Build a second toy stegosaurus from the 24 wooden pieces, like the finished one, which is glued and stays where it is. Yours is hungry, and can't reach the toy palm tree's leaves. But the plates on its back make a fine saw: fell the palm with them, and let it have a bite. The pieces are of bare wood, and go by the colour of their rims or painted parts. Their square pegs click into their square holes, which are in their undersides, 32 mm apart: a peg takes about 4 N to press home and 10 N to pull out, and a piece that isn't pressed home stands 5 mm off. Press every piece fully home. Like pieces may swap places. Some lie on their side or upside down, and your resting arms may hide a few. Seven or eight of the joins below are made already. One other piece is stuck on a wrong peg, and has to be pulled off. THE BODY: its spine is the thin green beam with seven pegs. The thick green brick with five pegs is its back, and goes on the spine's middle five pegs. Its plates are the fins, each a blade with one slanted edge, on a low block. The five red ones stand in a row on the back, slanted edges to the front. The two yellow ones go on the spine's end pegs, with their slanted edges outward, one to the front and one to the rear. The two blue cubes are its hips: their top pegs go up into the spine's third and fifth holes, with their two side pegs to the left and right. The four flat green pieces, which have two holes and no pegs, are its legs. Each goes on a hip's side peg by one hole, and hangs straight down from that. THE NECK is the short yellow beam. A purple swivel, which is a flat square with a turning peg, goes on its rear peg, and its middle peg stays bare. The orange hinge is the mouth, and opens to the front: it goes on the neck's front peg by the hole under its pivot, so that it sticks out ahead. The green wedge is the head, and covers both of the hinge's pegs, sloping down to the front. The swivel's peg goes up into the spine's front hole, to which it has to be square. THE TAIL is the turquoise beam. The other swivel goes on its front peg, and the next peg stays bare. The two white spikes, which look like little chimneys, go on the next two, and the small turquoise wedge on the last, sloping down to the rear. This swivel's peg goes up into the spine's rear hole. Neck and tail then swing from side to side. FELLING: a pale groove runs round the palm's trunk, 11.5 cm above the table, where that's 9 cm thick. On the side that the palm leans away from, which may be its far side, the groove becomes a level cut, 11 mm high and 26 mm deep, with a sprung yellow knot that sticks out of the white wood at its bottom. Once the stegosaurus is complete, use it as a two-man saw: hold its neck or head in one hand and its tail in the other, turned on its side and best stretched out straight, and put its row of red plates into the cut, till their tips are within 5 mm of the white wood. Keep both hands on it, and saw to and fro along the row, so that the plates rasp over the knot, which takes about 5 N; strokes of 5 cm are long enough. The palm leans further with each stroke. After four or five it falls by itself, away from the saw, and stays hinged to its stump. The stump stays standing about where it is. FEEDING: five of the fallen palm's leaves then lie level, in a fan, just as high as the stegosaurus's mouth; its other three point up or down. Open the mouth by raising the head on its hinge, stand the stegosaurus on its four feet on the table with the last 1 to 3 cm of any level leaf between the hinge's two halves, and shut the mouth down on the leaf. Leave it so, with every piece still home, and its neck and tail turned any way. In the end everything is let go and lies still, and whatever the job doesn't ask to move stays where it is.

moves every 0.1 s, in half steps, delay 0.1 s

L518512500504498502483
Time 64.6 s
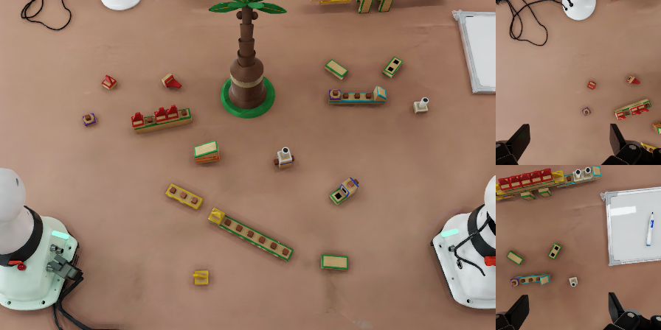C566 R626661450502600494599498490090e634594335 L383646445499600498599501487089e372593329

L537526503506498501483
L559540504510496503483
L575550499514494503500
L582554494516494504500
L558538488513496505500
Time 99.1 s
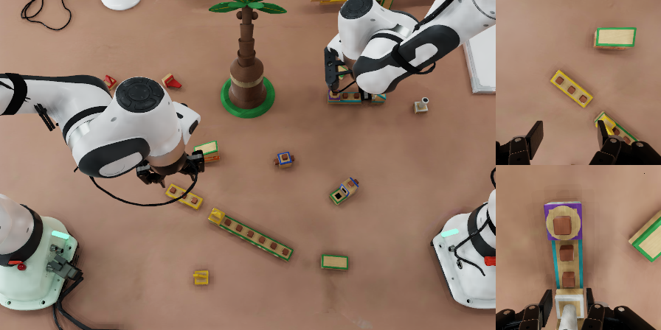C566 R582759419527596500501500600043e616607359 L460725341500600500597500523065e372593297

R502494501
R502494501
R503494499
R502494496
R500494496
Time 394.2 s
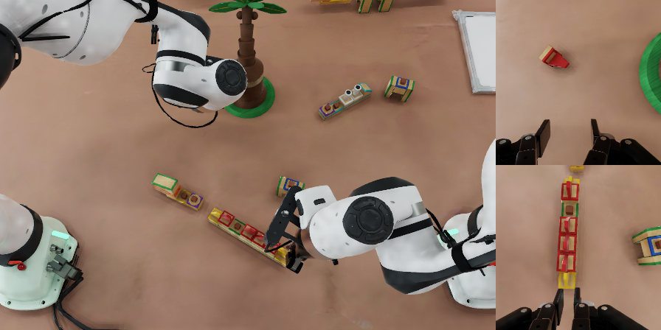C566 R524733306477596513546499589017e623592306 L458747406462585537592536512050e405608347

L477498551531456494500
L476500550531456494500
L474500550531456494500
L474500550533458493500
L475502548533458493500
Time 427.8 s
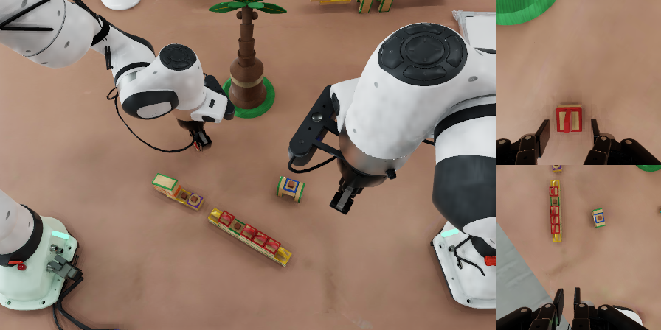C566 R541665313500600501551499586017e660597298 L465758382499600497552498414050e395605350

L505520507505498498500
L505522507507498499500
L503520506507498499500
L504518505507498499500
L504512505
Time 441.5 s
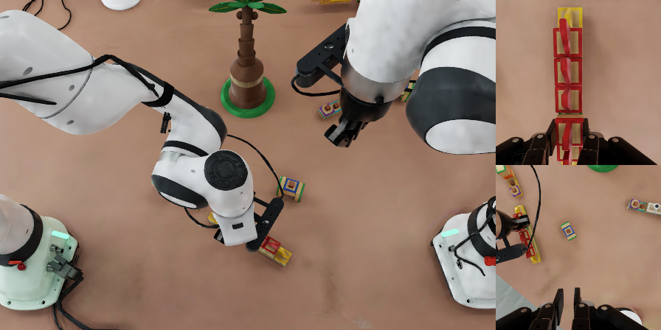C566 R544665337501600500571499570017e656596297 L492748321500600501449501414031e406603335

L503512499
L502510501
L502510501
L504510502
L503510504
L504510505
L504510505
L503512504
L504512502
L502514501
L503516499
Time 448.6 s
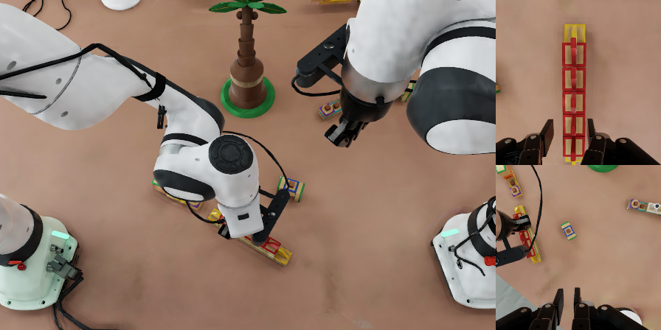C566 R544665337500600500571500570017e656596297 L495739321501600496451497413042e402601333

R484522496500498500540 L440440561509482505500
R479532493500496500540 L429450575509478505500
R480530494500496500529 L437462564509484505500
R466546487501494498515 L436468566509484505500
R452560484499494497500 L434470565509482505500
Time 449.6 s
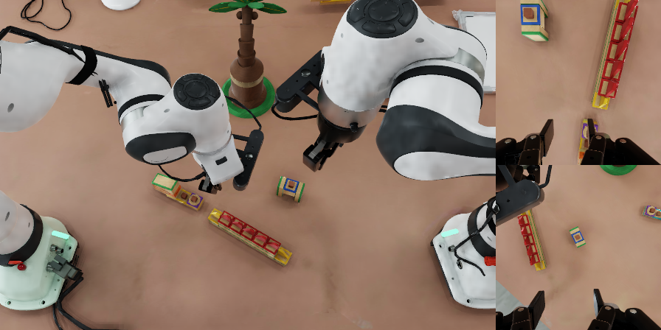C566 R536678335498600501568500574060e650594300 L483727343502600498470499405042e387593316

R447564481497494496500 L440480561504482505500
R445568480498494495500 L440480563504482505500
R443572479498494495500 L437482564504480505500
R436578475500492496500 L432482573504478505500
R447566481500494496500 L441482557503482504500
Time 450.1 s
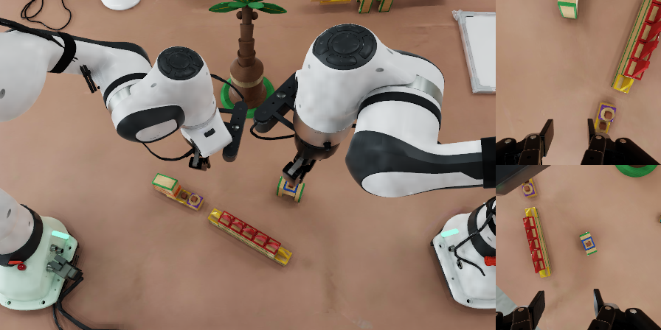C566 R527689332498600501564501576060e641592303 L475725357502600499482499402042e385593314

R444570482500494496500 L440484559503480504500
R441572483500494496500 L437484559502480505500
R435578482500494496500 L432484568502478505500
R445564484501494494500 L442486553502482505500
R440568484503494495500 L441488557503482504500
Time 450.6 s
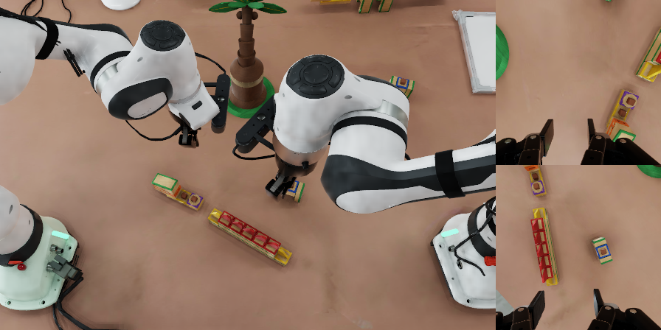C566 R520701329497600499561502579060e632592308 L467724370501600499494499400042e383592315

R435570486503494495500 L441488560503480504500
R430578483503494495500 L435490567502478505500
R440566484503494495500 L444490554502482505500
R437570483503494495500 L444492559502482505500
R435574482503494495500 L444496563502482505500
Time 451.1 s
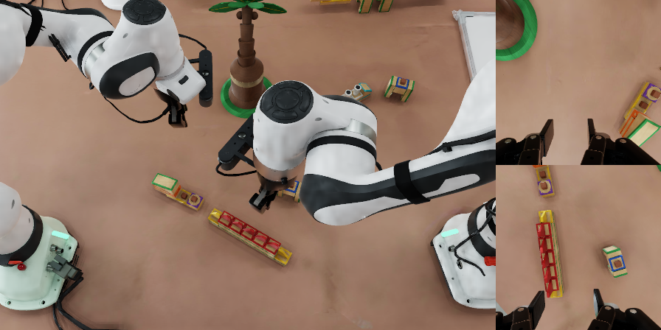C566 R512711327498600499558502582060e620593313 L459724382502600499507499400042e383592317

R430580479503494495500 L441498573502480505500
R439568479502494496500 L452498561502484505500
R439570479500494496500 L464504551502488505500
R440568482500494496500 L478508538502490505500
R441564483 L486512531500492504500
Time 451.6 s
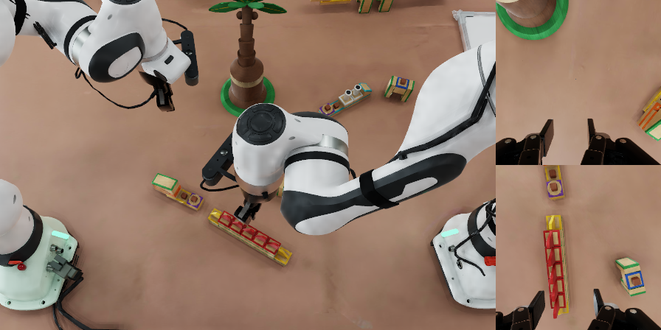C566 R505722325499600499554501584060e609596319 L450724393502600500517500401042e382592319

R444562482 L490514528500492504500
R450556483502496496500 L490514527500492504500
R460544486 L493510521500494504500
R465538489 L499508515500494504500
R469534490 L501504512
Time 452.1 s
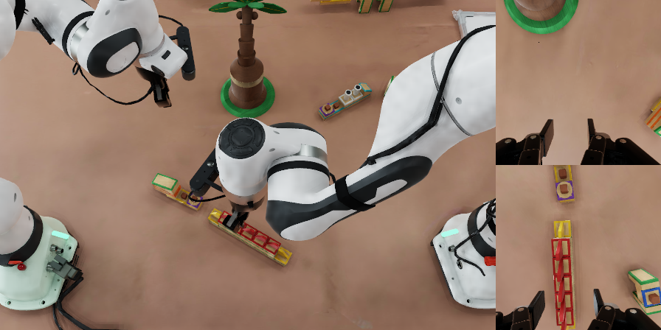C566 R499729323500600499552501585060e600600323 L448725396501600500520500402042e382593321

R469532490 L502504510
R471534491 L500504509
R471534491503498499500 L500504509
R470536493 L502504505
R472534494 L501502503
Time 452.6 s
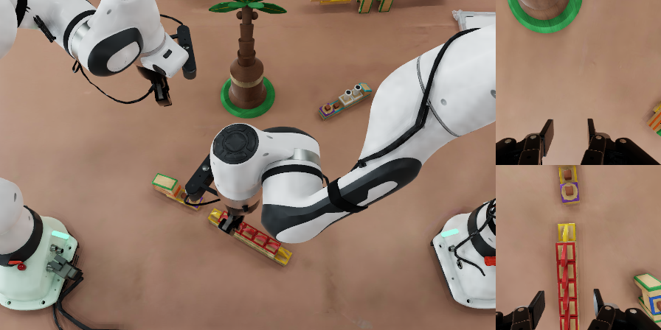C566 R496732322499600499551501586060e597602324 L448725397500600501521501402042e382593323

R476528494
R480524496
R481520497 L496498498
R483520498 L496498498
R484520496
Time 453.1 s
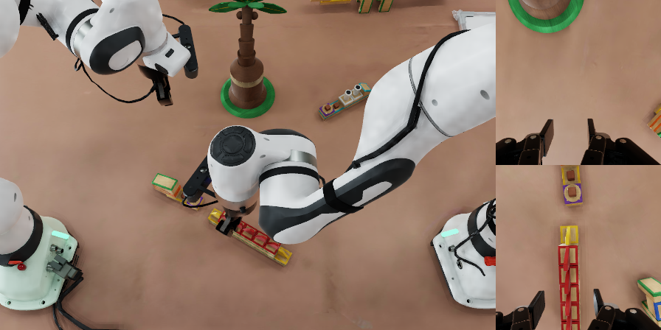C566 R495733322499600499551501586060e595603325 L448726397500600500522500402042e382593324

R487518495
R488514496
R494508499
hold
R502496501
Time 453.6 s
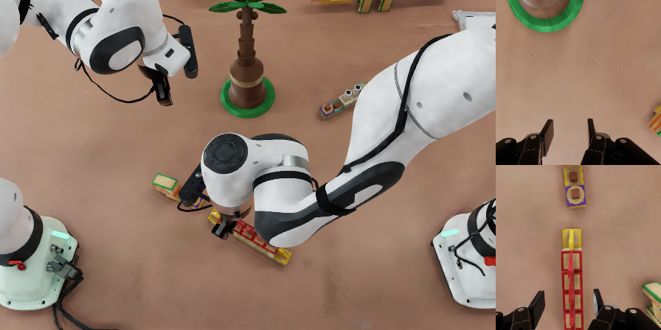C566 R493736321500600500551500586060e592605325 L448726397499600500522500402042e382593324

R504494502
R506494501
R506494501
R506494501
R506494501
R507494499
R506494501
R506506501
R506516501
R506536501
R504556500
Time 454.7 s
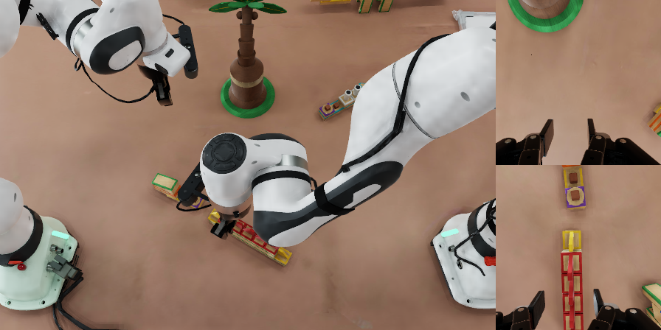C566 R493737321500600500551500586060e591605326 L448726397499600500522500402042e382593324

R501572498
R496580495
R492570494
R491562495
R491552495
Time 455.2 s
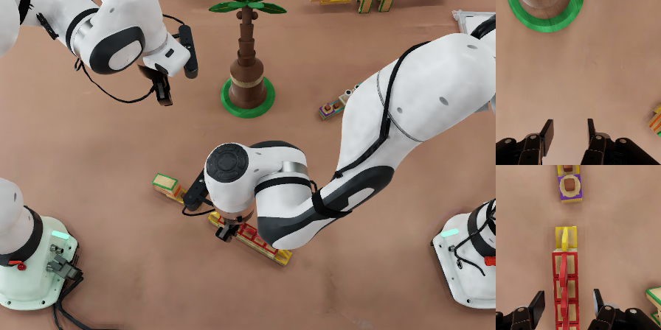C566 R494745322501600501551498586060e588608327 L448726397499600500522500402042e382593324

R488546496
R488540496
R488538496
R488538496
R488538496
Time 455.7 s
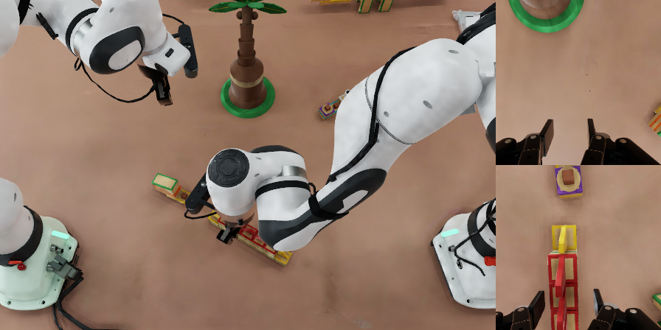C566 R495750322501600501551498586060e585610328 L448725397499600500522500402042e382593324

R487536495
R487534495
R487528495
R487522495
R486520497
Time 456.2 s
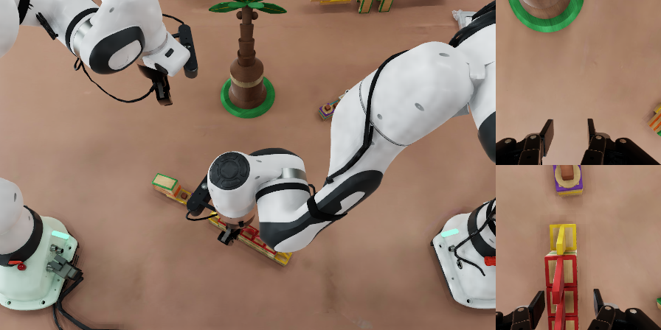C566 R495753322501600501551499586060e584611328 L448725397499600500522500402042e382593324

R486518497
R488518498
R490514497
R494508499
hold
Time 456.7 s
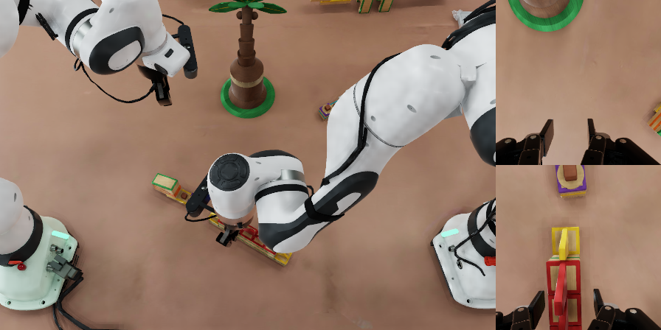C566 R493755321500600500551500586060e582613329 L448726397499600500522500402042e382593324

hold
R502494501
R503496499
R504496500
R504496500
R504496500
R504496500
R504496500
R504496500
R504496500501498498460
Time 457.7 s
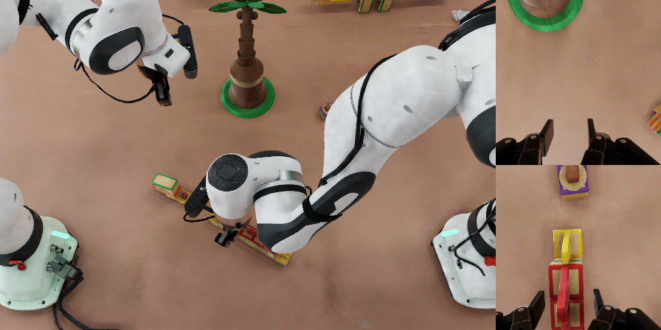C566 R493756321500600500551500586060e581613329 L448726397499600500522500402042e382593323

R504496500501498498460
R504496500501500498460
R504496500501500498460
R504496502501500498468
R504496502501500498468
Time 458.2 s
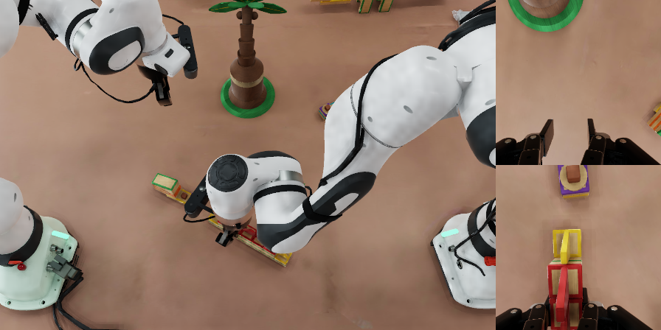C566 R493756321500600500551500586032e581613329 L448726397499600500522500402042e382593323

R504496502501500498468
R504496502
R502496501
hold
hold
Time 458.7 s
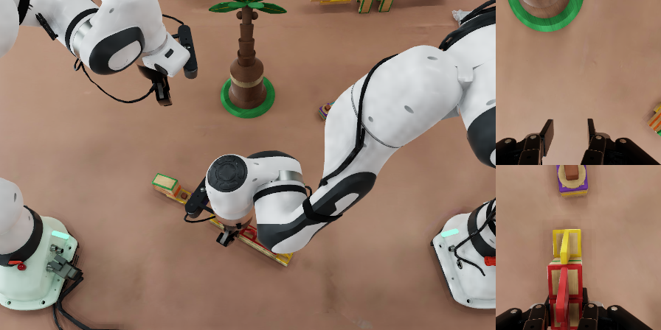C566 R493756321501600500551499586032e582613329 L448726397499600500522500402042e382593323

hold
hold
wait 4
R500490500
R500480500
R500456500500494500490
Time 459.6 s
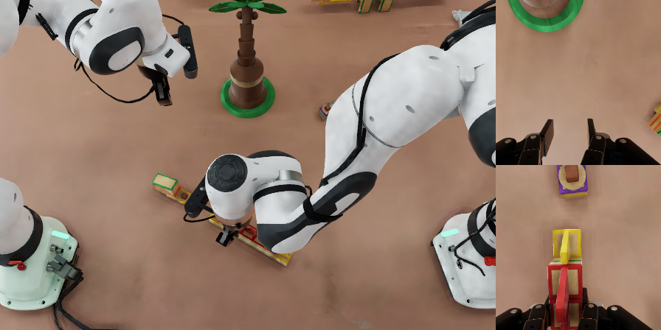C566 R493755321501600501551499586032e582612328 L448726397499600500522500402042e382593323

R500436500498488499490
R483414502498484499490
R464400508496484500490
R439418513494488499490
R426446515491492500490
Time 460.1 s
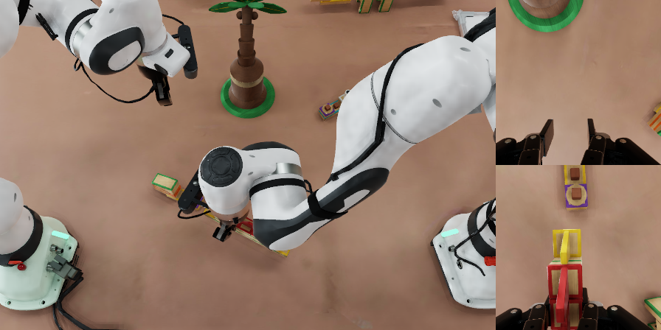C566 R491742323501600504546496589032e586609327 L448726397499600500522500402042e382593323

R425476514489496499490
R430500508489498499490
R445516501488498498490
R454534498488496498490
R461544497488496498490
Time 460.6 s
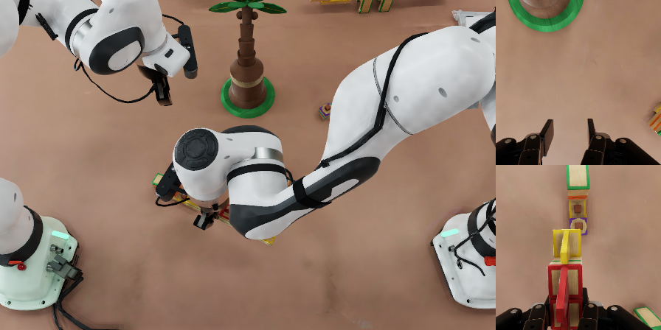C566 R482734327500600505545495589032e586609327 L448726397499600500522500402042e382593323

R465546497489496499490
R467544498489496499490
R466540500491496500490
R468536501493496501490
R470536500493496501490
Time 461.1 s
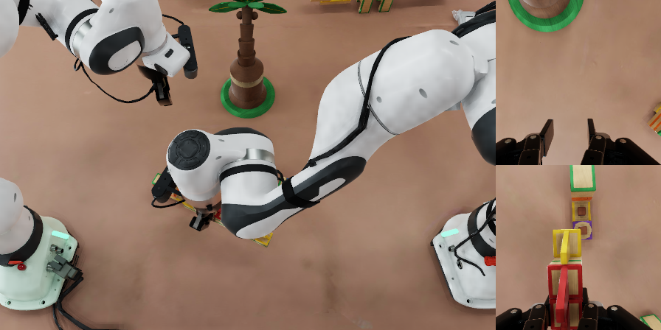C566 R479738326501600503545497589032e582613329 L448726397499600500522500402042e382593323

R472538501493496501490
R475534500495496502490
R475530500495496502490
R475526500495496502490
R473522499494496503490
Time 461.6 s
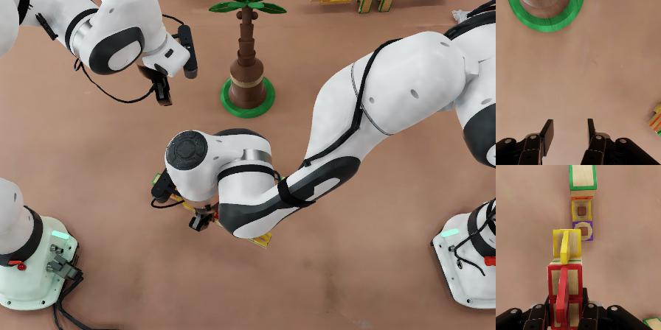C566 R479740327502600502545497589032e580614330 L448726397499600500522500402042e382593323

R473522499494496503490
R476522499494496503490
R478522500495496502490
R485518499
R489510499
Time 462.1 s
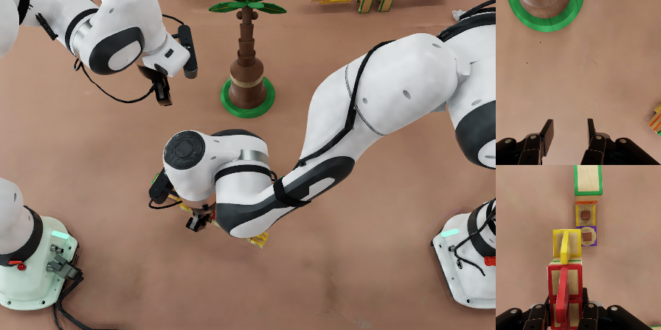C566 R477743327501600501544498590032e579616330 L448726397499600500522500402042e382593323

R496502498
R501494498
R504492497
R505492498
R508492497
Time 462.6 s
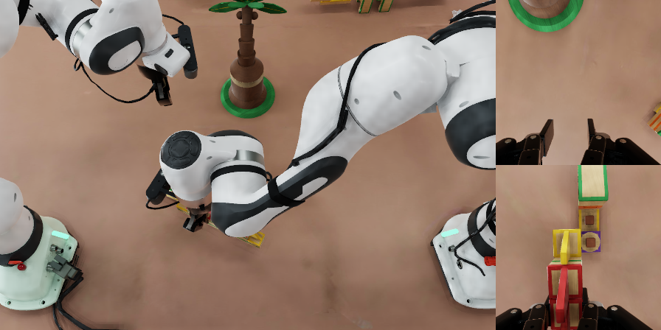C566 R475744327501600500543500590032e577618331 L448726397499600500522500402042e382593323

R508494497
R508494497
R508494497
R508494497
R508494497
R507494499
R509496500
R509498500
R506500501
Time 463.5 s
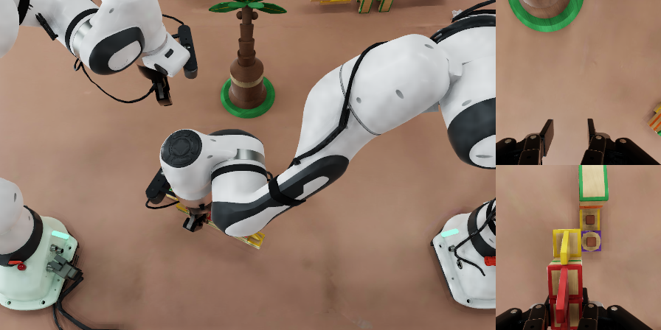C566 R475743326501600500544500590032e578617331 L448726397499600500522500402042e382593323

R504500500
hold
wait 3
R506494514
R512490524
R515486531
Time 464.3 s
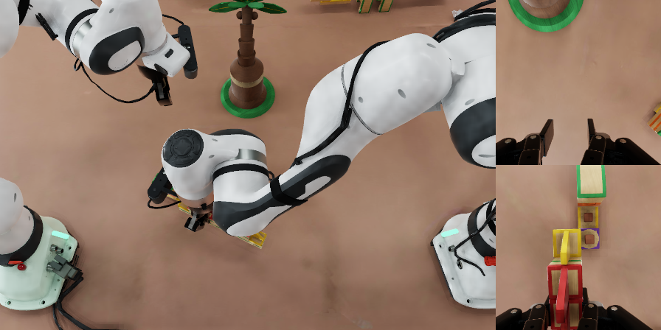C566 R476743327501600500543500590032e579617331 L448726397499600500522500402042e382593323

R516486529
R516492525499500497490
R516496517
R511500513
R507506508
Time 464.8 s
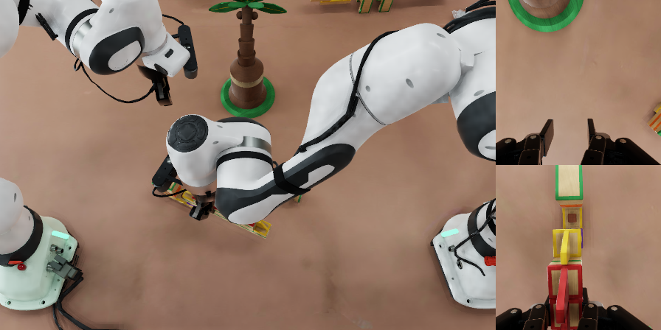C566 R479741333502600500544499590032e581615333 L448726397499600500522500402042e382593323

R504512502
R501512498
R498512499
R496512500
R494512499
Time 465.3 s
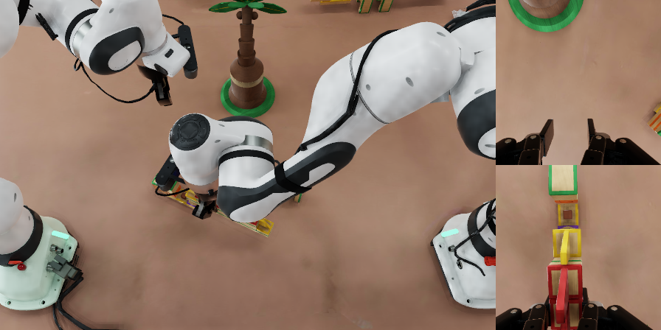C566 R481742333503600499544499590032e581615333 L448726397499600500522500402042e382593323

R491512500
R491510500
R491510500
R490510502
R490510502
R488508501
R490508502
R493510501
R493510501
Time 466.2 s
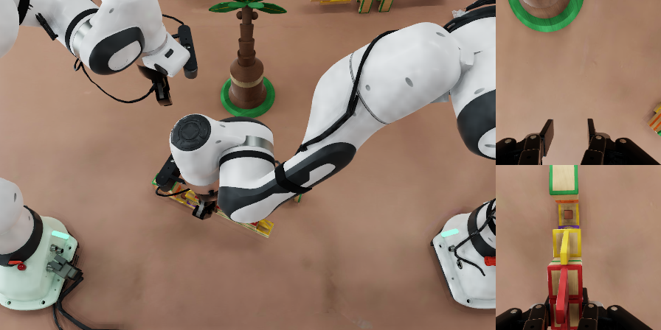C566 R480743333503600499544500590032e581615333 L448726397499600500522500402042e382593323

R495508502
R496504503
R496500503
R495498504
R495496504
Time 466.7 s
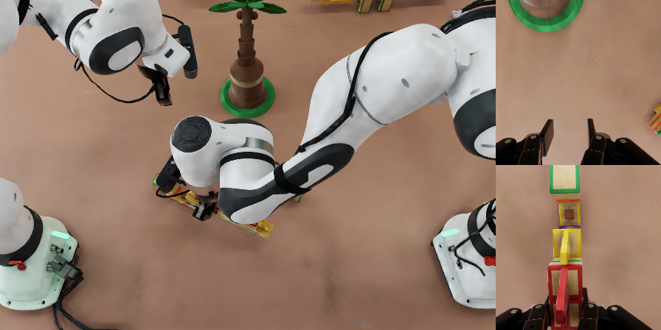C566 R480744333502600499544500590032e580616333 L448726397499600500522500402042e382593323

R495496504
R496498503
hold
hold
hold
hold
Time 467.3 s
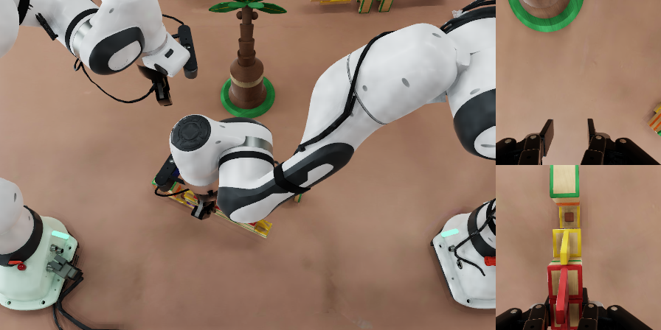C566 R479744333502600499543500590032e580616333 L448726397499600500522500402042e382593323

hold
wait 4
R503502499499500497490
hold
R502504501
R500504500
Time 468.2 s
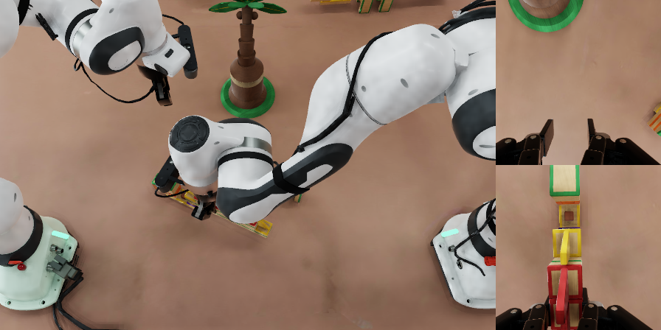C566 R480744333503600499543499590032e580616333 L448726397499600500522500402042e382593323

R500506500
R500504500
R500504500
hold
R500504500
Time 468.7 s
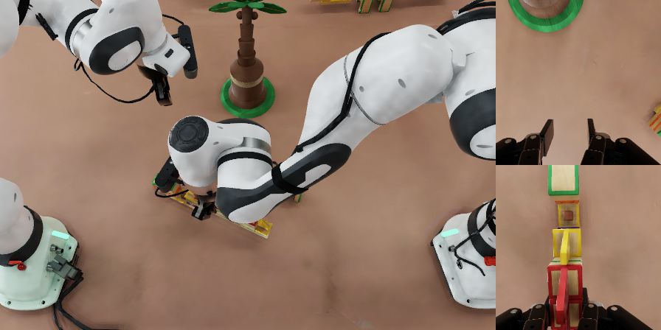C566 R480745333503600499543499590032e579617334 L448726397499600500522500402042e382593323

R498504499
R498506499
R498506499
R500508500
R500508500
R501508498
R500506500
R502506501
R502506501
R502506501
R500504500
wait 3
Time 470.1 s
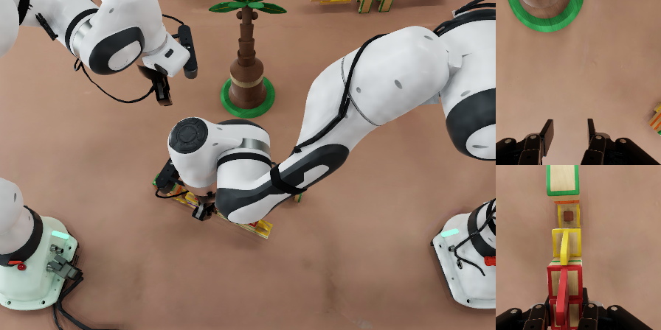C566 R480746333504600499543499590032e579617334 L448726397499600500522500402042e382593323

hold
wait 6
R503504499502500501490
R505508498503500504490
R505514498505500512490
R511518497509502518490
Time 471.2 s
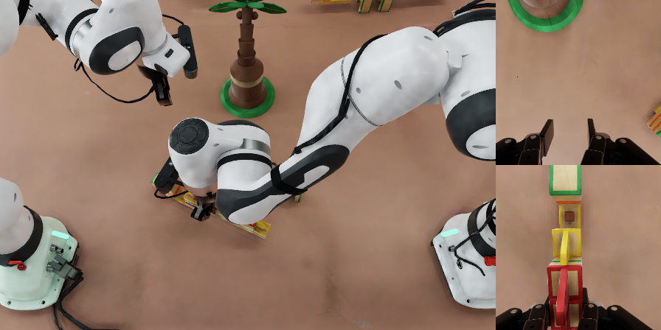C566 R478747333501600500543500590032e579617333 L448726397499600500522500402042e382593323

R517518498511502522490
R524514497513502523490
R536520496510502512490
R546528495505502503490
R559542491501502494490
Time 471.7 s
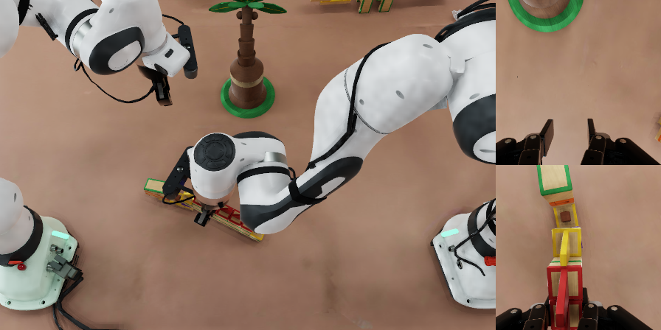C566 R477749332487599505542501591032e580615332 L448726397499600500522500402042e382593323

R572556484499502488490
R581558479499504484490
R590562475499504481490
R596564472498504478490
R596560472497502480490
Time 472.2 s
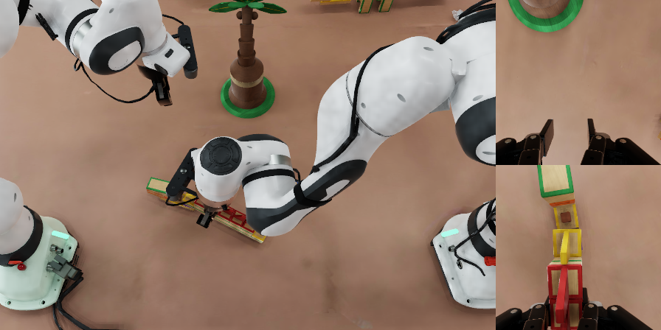C566 R478750332486599506543500590032e580615331 L448726397499600500522500402042e382593323

R593560474497502480490
R500500500500500500490
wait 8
R500494500499500497490
R500486500498500495490
R497474501495500488490
R497462501491500482490
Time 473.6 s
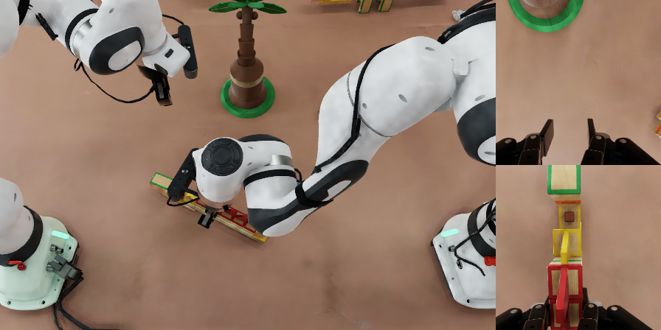C566 R479750332488599507543499590032e581615331 L448726397499600500522500402042e382593323

R496456500488500480490
R494456499486500479490
R496466500487500482490
R496476495486500484490
R497490492488500489490
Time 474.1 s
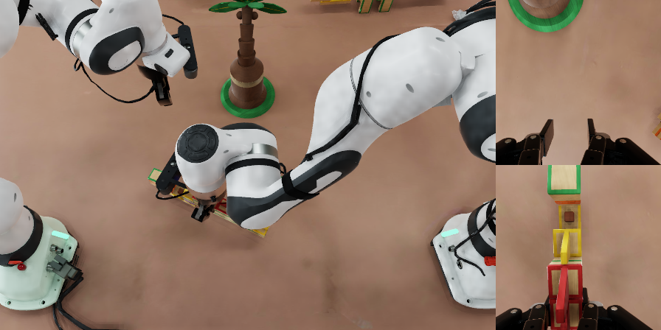C566 R478743334498600505543497590032e581615332 L448726397499600500522500402042e382593323

R497498489489500492490
R499504488489500494490
R499504488488500496490
R499500488490500497490
R499498488490500497490
